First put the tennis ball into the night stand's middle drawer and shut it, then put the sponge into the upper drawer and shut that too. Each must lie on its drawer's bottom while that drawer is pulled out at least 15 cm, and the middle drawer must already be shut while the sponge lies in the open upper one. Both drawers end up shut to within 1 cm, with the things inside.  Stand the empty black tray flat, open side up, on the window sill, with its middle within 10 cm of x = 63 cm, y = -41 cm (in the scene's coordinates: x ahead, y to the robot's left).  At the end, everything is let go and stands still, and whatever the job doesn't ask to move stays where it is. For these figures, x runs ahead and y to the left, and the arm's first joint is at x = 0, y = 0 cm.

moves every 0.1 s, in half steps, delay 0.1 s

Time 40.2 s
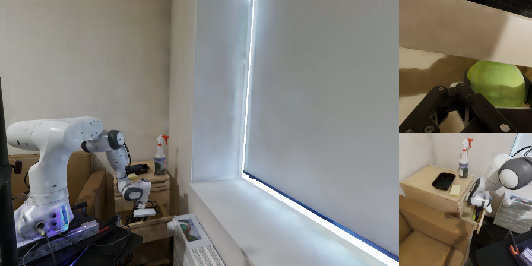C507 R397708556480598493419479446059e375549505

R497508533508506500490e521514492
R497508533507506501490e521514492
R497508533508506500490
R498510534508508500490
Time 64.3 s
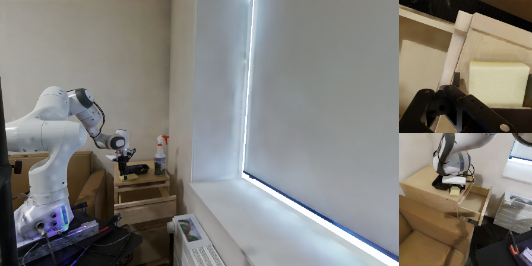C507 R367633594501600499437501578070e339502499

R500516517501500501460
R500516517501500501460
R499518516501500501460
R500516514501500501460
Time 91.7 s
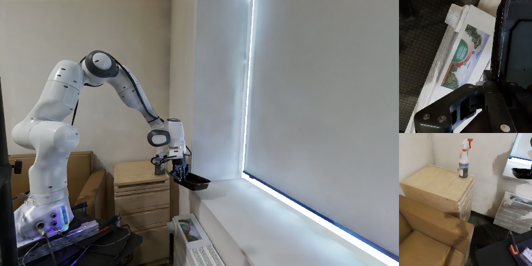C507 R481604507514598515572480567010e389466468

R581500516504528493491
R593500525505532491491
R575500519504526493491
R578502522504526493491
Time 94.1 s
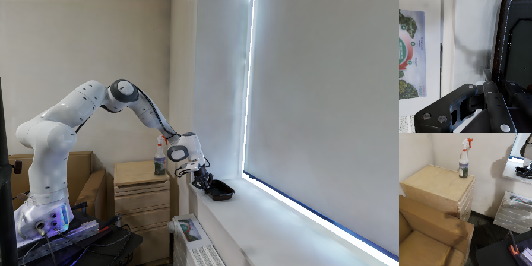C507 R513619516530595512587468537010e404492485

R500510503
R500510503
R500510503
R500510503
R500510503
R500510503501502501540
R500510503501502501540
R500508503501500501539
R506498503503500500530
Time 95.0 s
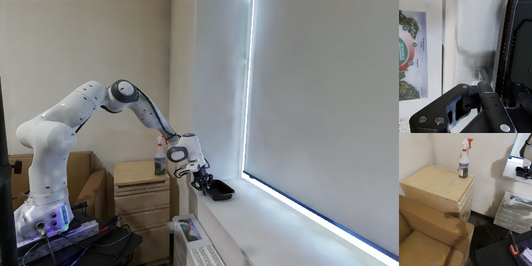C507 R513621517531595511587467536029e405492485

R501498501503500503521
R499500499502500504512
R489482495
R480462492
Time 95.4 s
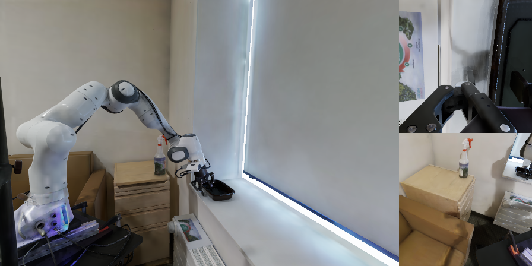C507 R514620517531594512587467536050e405492485

R461430485500500503508
R443398479500500503508
R416380469500498503525
R390378462500498506519
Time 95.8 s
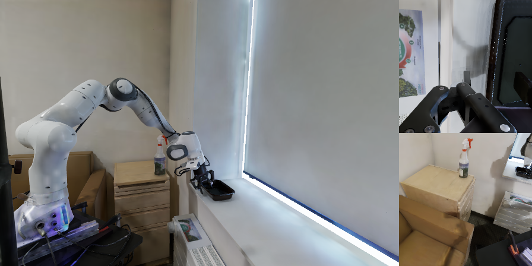C507 R513615516532594512587466536060e402489484

R384396459502500507528
R389414457502502507519
R417440465502502507510
R443460473
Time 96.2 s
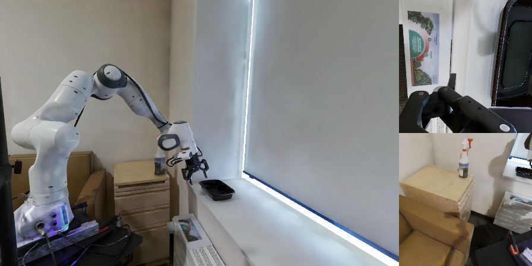C507 R502603512531594512587467537088e393476480

R464474480
R478480482
R483480486
R486480492
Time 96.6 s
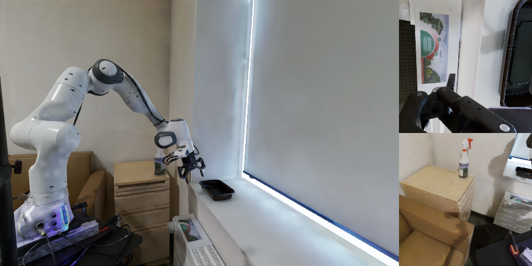C507 R497601510530595512587468537089e390472477

R489484497
R494490500
R497496500
hold
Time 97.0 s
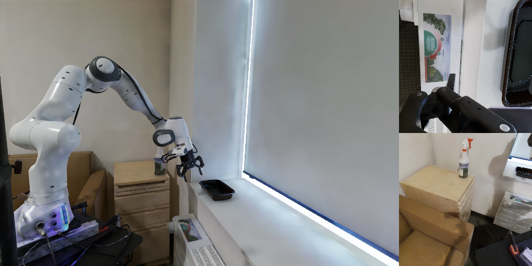C507 R496598509529595512588468536089e388470475

R504502498
R506504500
R504502501
R504502501
R504502501
R504502501
R504502501
R504502501
R504502501
R504502501
R504502501
R504502501
R504502501
R504502501
hold
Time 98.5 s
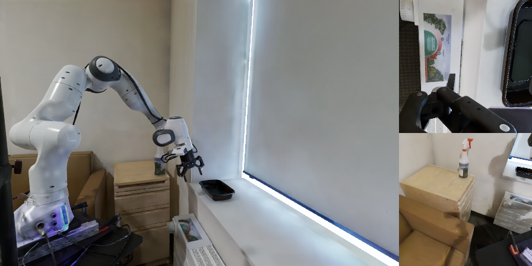C507 R496598509529595512588468536089e388470475

hold
hold
hold
hold
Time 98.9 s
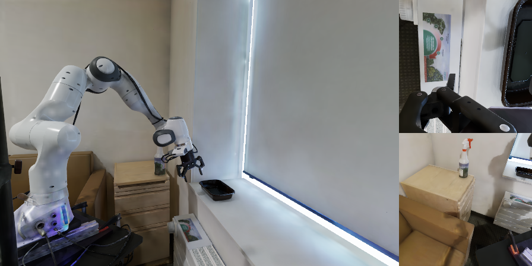C507 R496599509529595512587468537089e388470475

hold
hold
hold
hold
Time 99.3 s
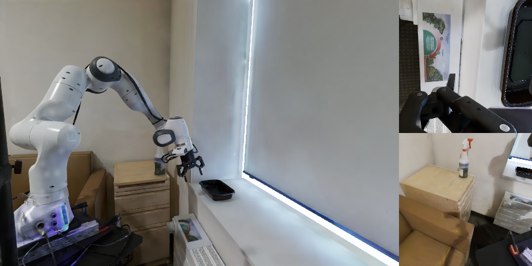C507 R496598509530595512588468536089e388470475

hold
hold
hold
hold
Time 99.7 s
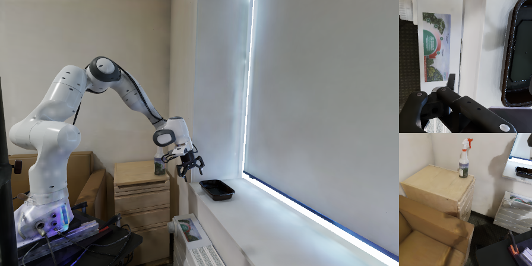C507 R496598509530595512588468536089e388470475

hold
hold
hold
hold
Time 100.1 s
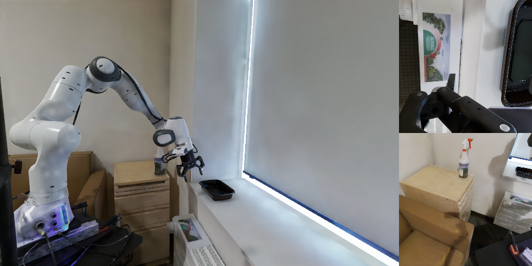C507 R496598509530595512588468536089e388470475

done
